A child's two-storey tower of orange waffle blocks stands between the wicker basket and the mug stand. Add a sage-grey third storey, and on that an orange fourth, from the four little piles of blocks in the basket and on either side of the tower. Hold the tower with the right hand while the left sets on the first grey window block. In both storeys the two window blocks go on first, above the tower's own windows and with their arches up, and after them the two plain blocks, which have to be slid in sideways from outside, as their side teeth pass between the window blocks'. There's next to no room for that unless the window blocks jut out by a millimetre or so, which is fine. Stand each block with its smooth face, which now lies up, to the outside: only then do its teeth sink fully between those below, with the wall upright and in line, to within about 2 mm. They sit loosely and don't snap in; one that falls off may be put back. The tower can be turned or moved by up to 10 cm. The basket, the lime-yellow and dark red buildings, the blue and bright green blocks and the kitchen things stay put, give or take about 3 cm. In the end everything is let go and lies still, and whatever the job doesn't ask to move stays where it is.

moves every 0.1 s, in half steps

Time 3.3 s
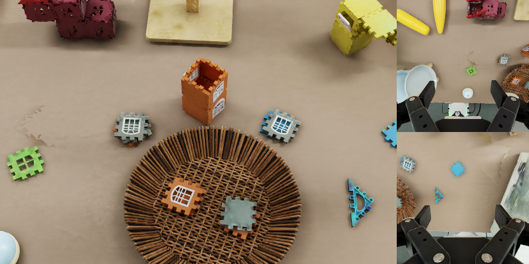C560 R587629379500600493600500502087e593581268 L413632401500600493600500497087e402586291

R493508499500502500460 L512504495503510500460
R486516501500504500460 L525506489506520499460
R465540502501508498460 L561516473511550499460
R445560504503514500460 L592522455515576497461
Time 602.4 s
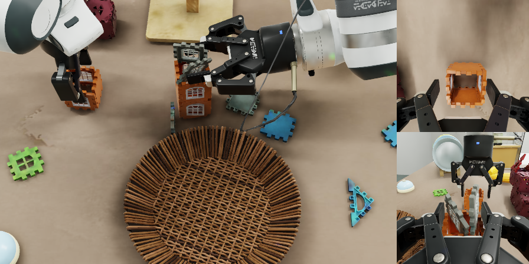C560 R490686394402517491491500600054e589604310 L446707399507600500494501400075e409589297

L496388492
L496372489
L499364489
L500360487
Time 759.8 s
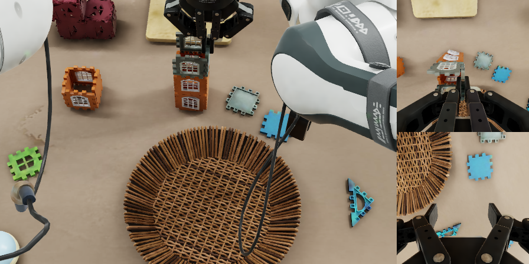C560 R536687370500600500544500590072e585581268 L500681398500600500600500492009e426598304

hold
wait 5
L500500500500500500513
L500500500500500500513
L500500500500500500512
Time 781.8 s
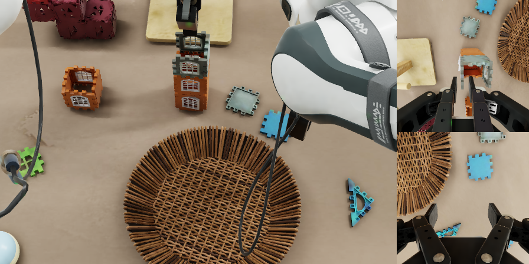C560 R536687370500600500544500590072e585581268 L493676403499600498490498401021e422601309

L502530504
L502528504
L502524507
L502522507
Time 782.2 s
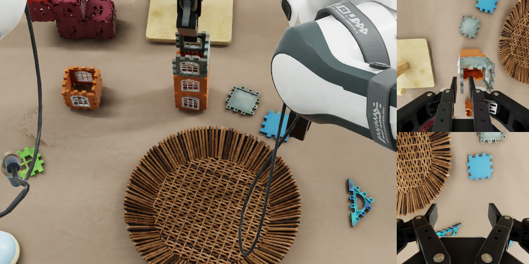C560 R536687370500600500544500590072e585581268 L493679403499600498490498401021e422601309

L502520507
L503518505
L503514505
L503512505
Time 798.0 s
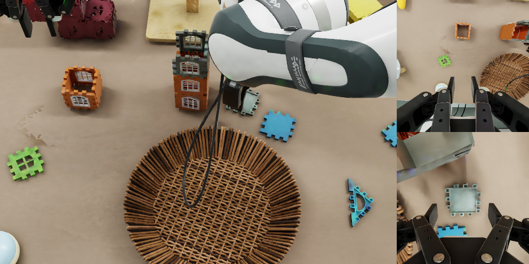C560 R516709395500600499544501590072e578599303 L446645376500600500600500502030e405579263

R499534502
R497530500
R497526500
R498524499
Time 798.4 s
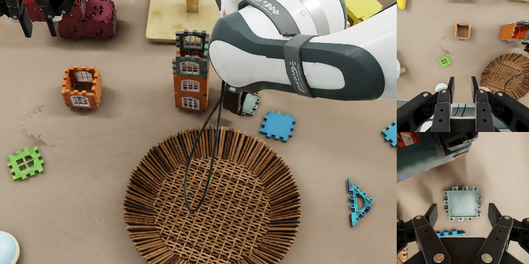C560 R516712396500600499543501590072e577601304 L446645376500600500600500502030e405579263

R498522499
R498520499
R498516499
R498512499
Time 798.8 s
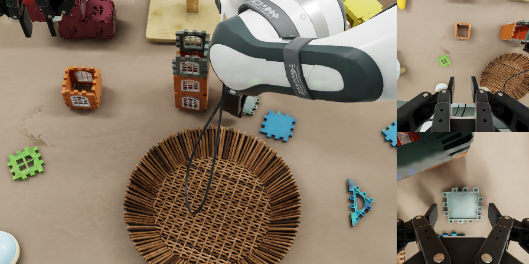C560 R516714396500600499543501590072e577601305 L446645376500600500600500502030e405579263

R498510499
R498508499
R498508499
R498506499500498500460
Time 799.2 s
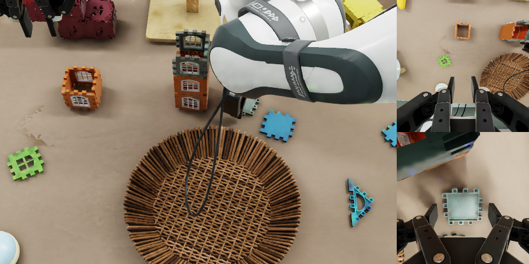C560 R516714395500600499543501590071e577601305 L446645376500600500600500502030e405579263

R498504499500498500460
R500502500500498500460
R500500500500500500460
R500500500500500500460
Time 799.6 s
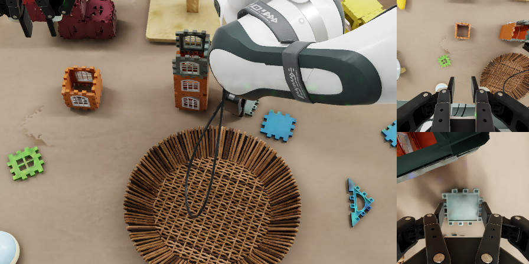C560 R516715395500600500543500590054e577601305 L446645376500600500600500502030e405579263

R500500500500500500460
R500500500500500500460
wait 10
R500492500
R500486500
R500466500
R502446501
R506422490
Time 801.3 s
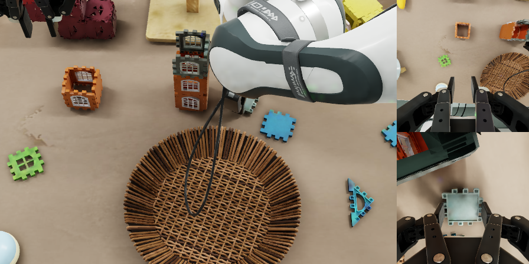C560 R516713396500600501543499590054e577600304 L446645376500600500600500502030e405579263

R514404477
R520400444
R525402417
R525422383494498501490
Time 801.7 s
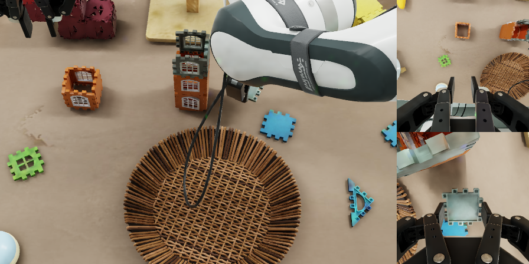C560 R516701393500600503544497590054e579595297 L446645376500600500600500502030e405579263

R527442361493496499490
R526464347493496502490
R523478345495496503490
R514482358496492517490
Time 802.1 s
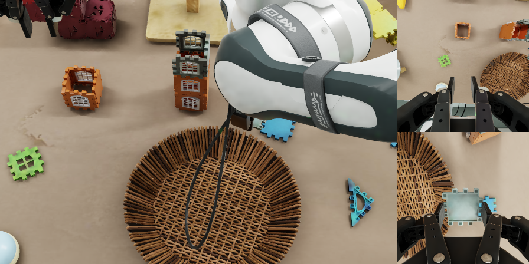C560 R517696375499600500544500590054e581587283 L446645376500600500600500502030e405579263

R505480372500488531490
R487470400502482554490
R472460424506478568490
R453448453512476580490 L501500498
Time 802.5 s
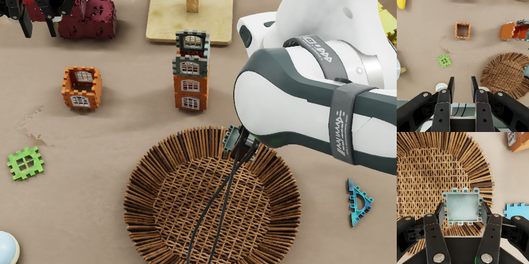C560 R511693361472596498535513593054e583582269 L446645376500600500600500502030e405579263

R441442474515476585490 L503500497
R431438486519476589490 L519500490
R420436493521476590490 L534500481
R411434494525478591490 L559500466
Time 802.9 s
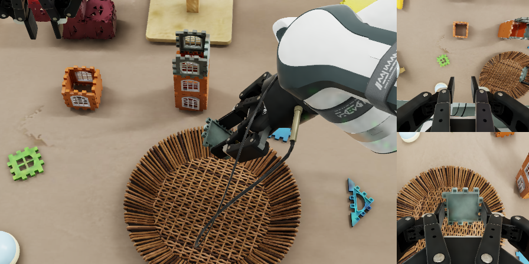C560 R502685360433574500519518597054e585581264 L449645375500600500600500500030e405579263

R402432489525476591490 L581500453
R398428491528480594490 L597498443
R396428497529482597490 L602498437
R405432502528486591490 L601504435
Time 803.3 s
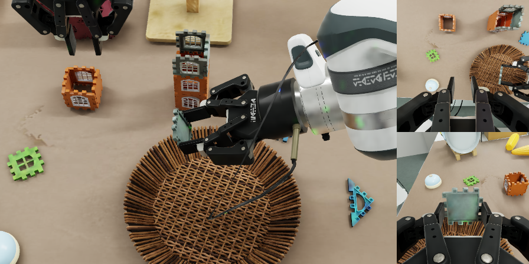C560 R488676358407537499504512599054e585582269 L463645368499600500600501499030e407579262

R414438506528490586490 L599512437500494497500
R433448512525494567490 L583532447498494496500
R448452516519498552490 L570550457498494496500
R465458517515500536490 L546564473499492494500
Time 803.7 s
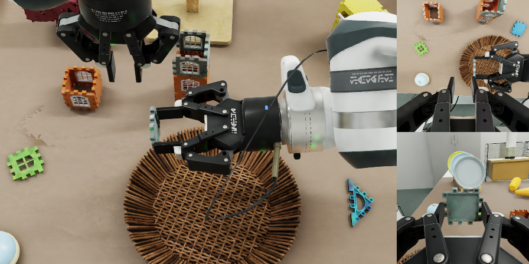C560 R480673357400509499499504600054e583585279 L474648359497600500600503498030e408580261

R476460516511500525490 L532574490499492494500
R483462514509500518490 L520564498501492493500
R487464513507500514490 L514550502501492493500
R488466511507500514490 L512532502501492493500
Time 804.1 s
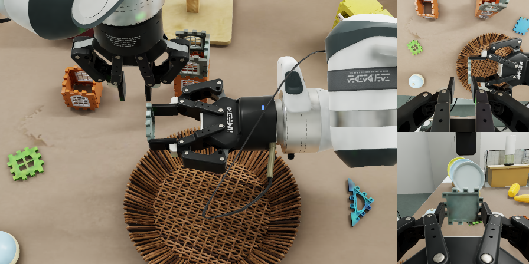C560 R479672357400505499499503600054e583586281 L476656358497600499600503498030e409580262

R489468509507500514490 L513518500504492493500
R491474508505500509490 L513512500504494493500
R495486506503500505490 L513510500504494493500
R497494503 L513508500502494494500
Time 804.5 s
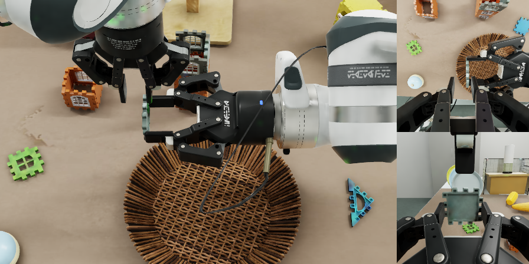C560 R477668359400500499499500600054e583586282 L476657359497600499600503498030e409580262

R499498502 L511508499502494494500
L508508499502494494500
L504506498501496496500
hold
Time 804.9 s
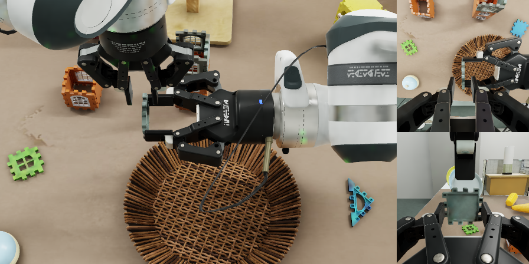C560 R477668359400500499499500600054e583586282 L478658359500600499600500501030e409580262

L497498497
L496496499
L497496500
hold
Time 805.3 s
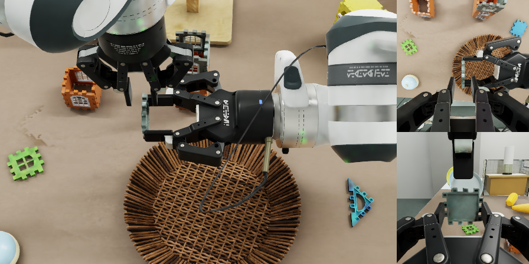C560 R477668359400500499499500600054e583586282 L478658358500600500600500501030e408580261

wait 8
L502508501
L503514500
L503528500
L506538499
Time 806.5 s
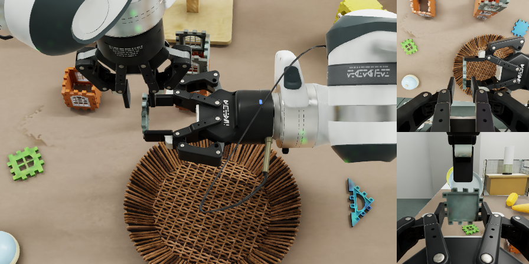C560 R477668359400500499499500600054e583586282 L477659358500600500600500501030e408580261

L506540499
L507538501
L507528501
L508520499
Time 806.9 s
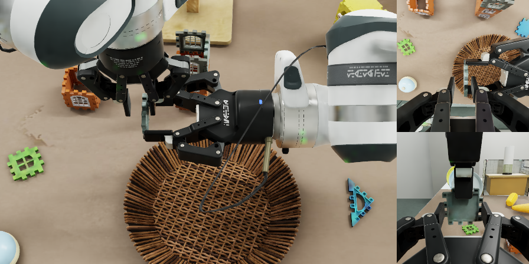C560 R477668359400500499499500600054e583586282 L477664358500600499600500502030e409580261

L508512499
L510508501
L510504501
L510504501
L510504501
L510504501
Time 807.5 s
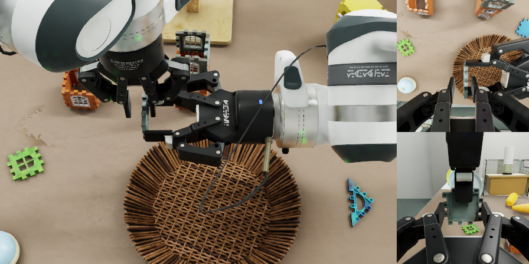C560 R477668359400500499499500600054e583586282 L477665358500600499600500502030e409580261

L508504499500502500470
L506502499500500500470
L503500500500500500472
L503500500500500500488
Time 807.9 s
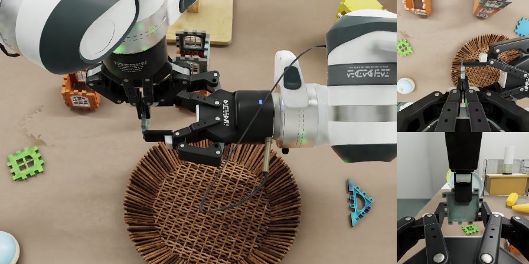C560 R477668359400500499499500600054e583586282 L478666358500600499600500501006e409580262

L500498500502500501494
L500498500502500501494
L500498500502500501494
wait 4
R501500498500500500518
R501500498500500500518
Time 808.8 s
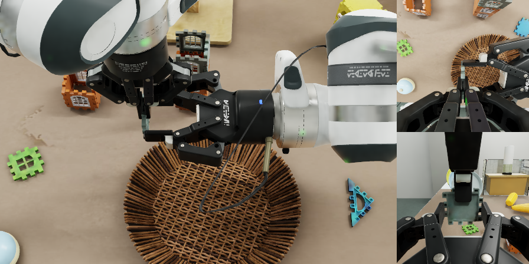C560 R477668359400500499499500600055e583586282 L478666358500600500600500501006e409580262

R500500500500500500518
R500500500500500500515
L495500503
L495500503
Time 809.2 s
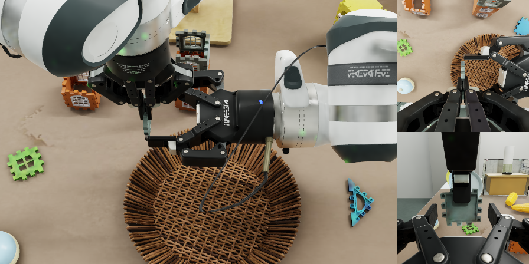C560 R477668359400500499499500600072e583586282 L479666358500600500600500501006e409580262

L495500503
L495500503
L495500503
L495500503
L496500502
hold
R508500499
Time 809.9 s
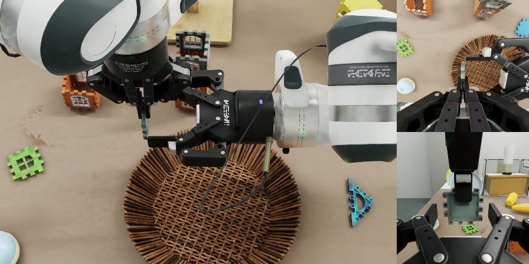C560 R477668359400500499499500600072e583586282 L478666358500600500600500501006e409580262

R516500500
R540500499
R562500497
R581496497
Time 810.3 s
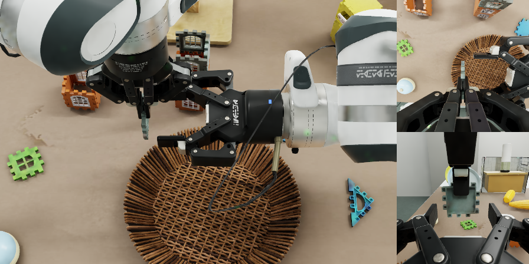C560 R482669360400502500500499600072e584586281 L478666358500600500600500502006e409580262

R589492493
R573488491499496504500
R554488488499496504500
R529488487499496504500
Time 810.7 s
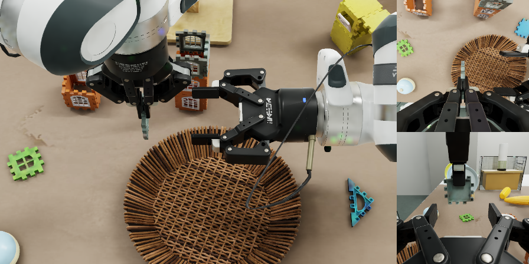C560 R492670360400502501501499600072e587584279 L478666358500600500600500502006e409580262

R514490486499496504500
R506490487501496506500
R505490488501496506500
R503490490501496506500
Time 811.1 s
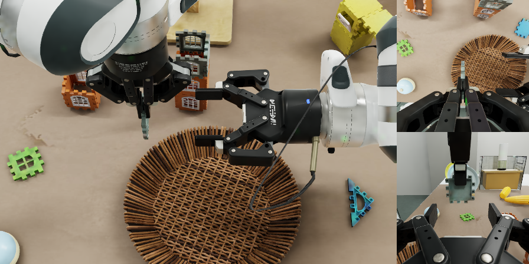C560 R493669360400502501501500600072e587584278 L478665358500600500600500502006e409580262

R505490491501496506500
R505492494
R505494497
R504498498
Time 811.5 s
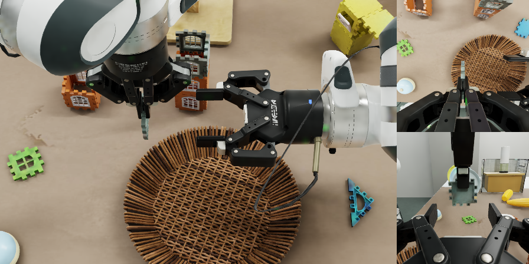C560 R494668359400500499499500600072e587584278 L478666358500600500600500502006e409580262

hold
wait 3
L501500511
L502500520498502499494
L505500551498504499494
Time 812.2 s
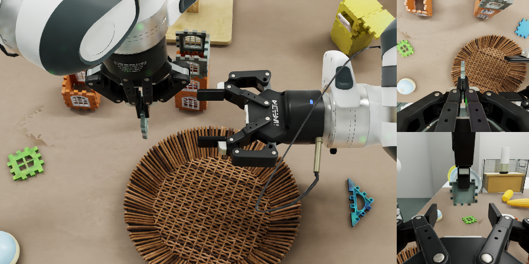C560 R494668359400500499499500600072e587584278 L478665359500600500600500501006e409580262

L507500579498508496494
L513500612498510496494
L517504636497512497494
L522512649495512496494
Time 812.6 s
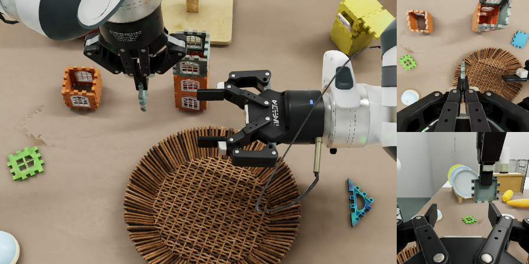C560 R494668359400500499499499600072e587584278 L477664371502600502600498496006e410581271

L527520652494512498494
L525536638494512498494
L523548626493510499494
L519560599493506499494
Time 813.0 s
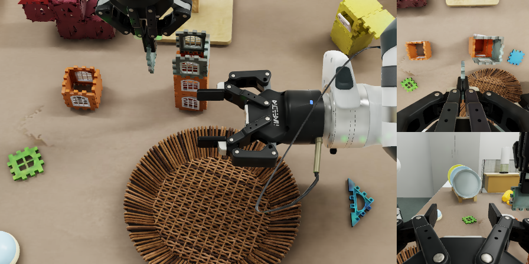C560 R494668359400500499499499600072e587584278 L479669389504600502600497491006e412585287

L517566582494504501494
L515564557
L515558541
L517548527
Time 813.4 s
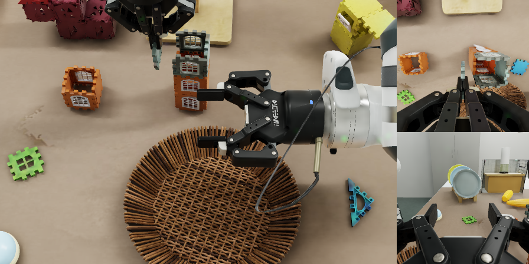C560 R494668359400500499499499600072e587584278 L480677396504600500599496490006e414590296

L519538518
L523526514
L524518512
L522512511
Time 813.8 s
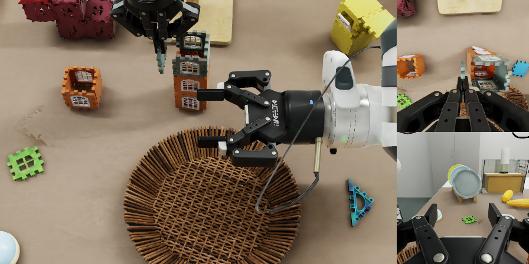C560 R494668359400500499499499600072e587584278 L482680396504600500599496489006e414591298

L518510513
L515510513
L511512512
L510512513
L510512513
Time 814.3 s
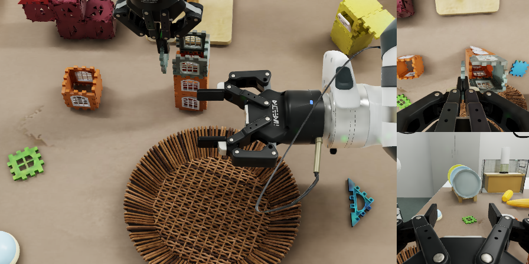C560 R494668359400500499499499600072e587584278 L483680397504600500599496488006e415591298

L510512513
L509512511
L508508506
L503504503
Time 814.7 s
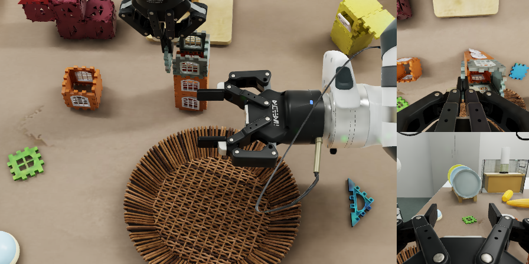C560 R494668359400500499499499600072e587584278 L484682398504600500599496489006e416592300

hold
L494496498
L494494495
L492496494
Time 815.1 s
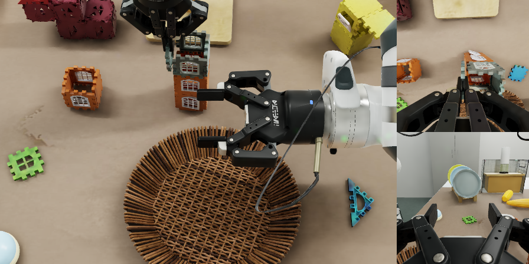C560 R494668359400500499499499600072e587584278 L484682399504600500599496490006e416593301

L495496493
L495498493
L497498495
L497498495
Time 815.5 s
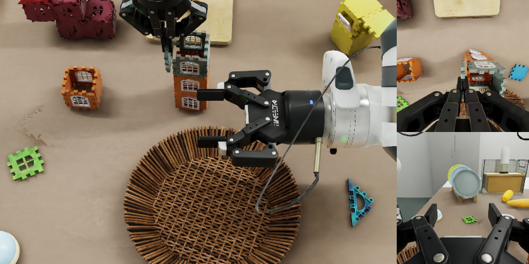C560 R494668359400500499499499600072e587584278 L484682398503600499599497490006e416593301

L498498496
L498498496
L498498496
hold
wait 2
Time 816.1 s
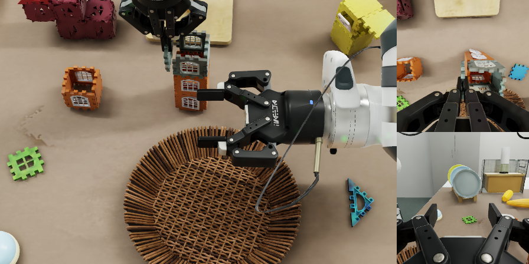C560 R494668359400500499499499600072e587584278 L484681398503600500599497490006e416593300

L500502497
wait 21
L503500503
L504500501
L506500502
L507500501
L507500501
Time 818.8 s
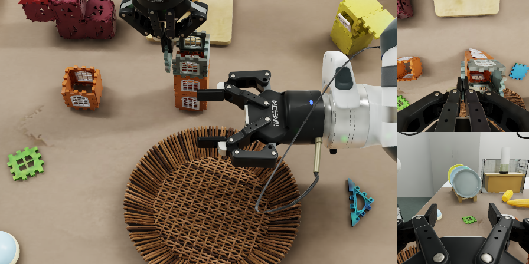C560 R494668359400500499499499600072e587584278 L484681398503600500599497490006e416592300

L507502501
L504502501
L503502503
L503502503
L503502503
L503502503
L503502503
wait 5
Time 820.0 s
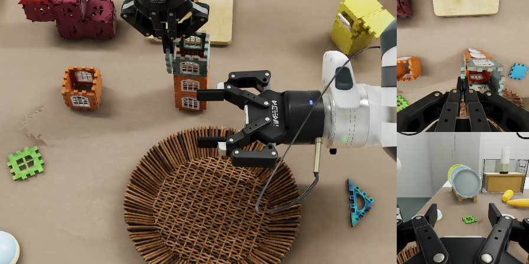C560 R494668359400500499499499600072e587584278 L485682398503600500599497490006e416592300

hold
hold
hold
hold
hold
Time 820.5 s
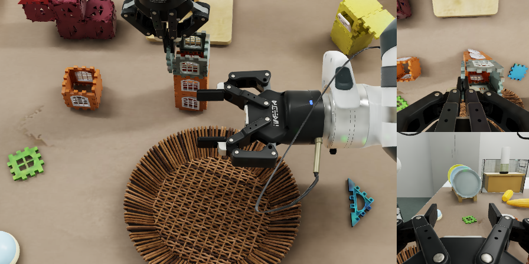C560 R494668359400500499499499600072e587584278 L485682398503600500599497490006e416593301

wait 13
L500498497
L501498498
hold
hold
hold
hold
hold
hold
hold
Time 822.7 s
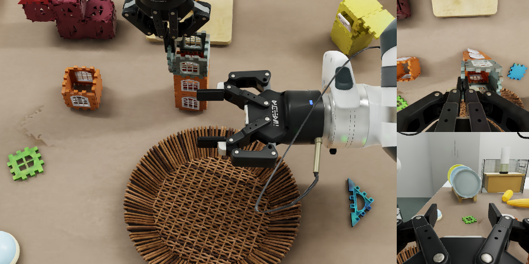C560 R494668359400500499499499600072e587584278 L485681398503600499599497490006e416593301

hold
hold
hold
hold
hold
hold
hold
hold
L502500501
L503500500
hold
hold
hold
hold
hold
hold
hold
hold
hold
L502502501
L503502500
hold
hold
hold
hold
hold
hold
hold
hold
hold
hold
L502498501
hold
hold
hold
hold
hold
hold
hold
hold
hold
hold
L497500500
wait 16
L500502500500504500494
hold
hold
hold
hold
hold
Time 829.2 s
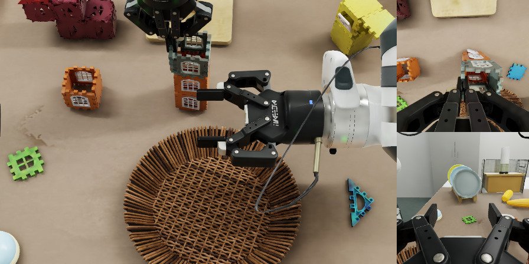C560 R494668359400500499499499600072e587584278 L486681398503600499599497489006e416593301

hold
hold
hold
hold
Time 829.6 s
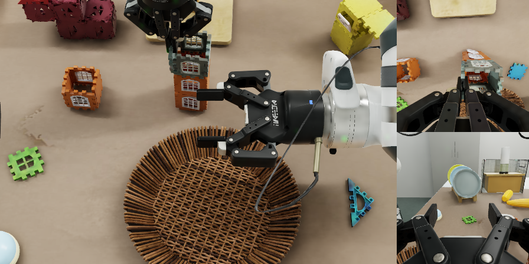C560 R494668359400500499499499600072e587584278 L486682398503600499599497488006e416593301

hold
hold
hold
hold
hold
hold
L503500500
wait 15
L503500503
L502500501
L503500500
hold
hold
hold
hold
hold
hold
hold
hold
hold
hold
hold
hold
hold
hold
L502500501
L503500500500500503494
hold
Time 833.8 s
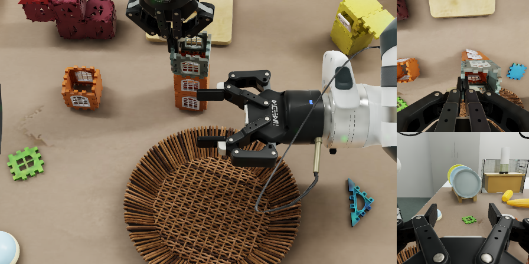C560 R494668359400500499499499600072e587584278 L487682398503600500599497488006e417593301

hold
hold
hold
hold
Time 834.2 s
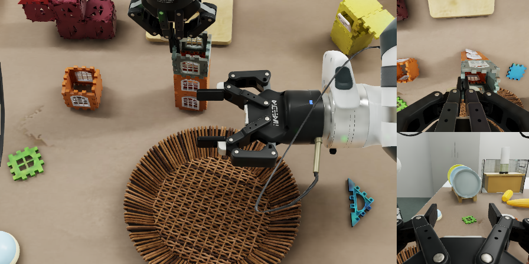C560 R494668359400500499499499600072e587584278 L487682398502600500599498488006e417594302

hold
hold
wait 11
L503500500500500503494
hold
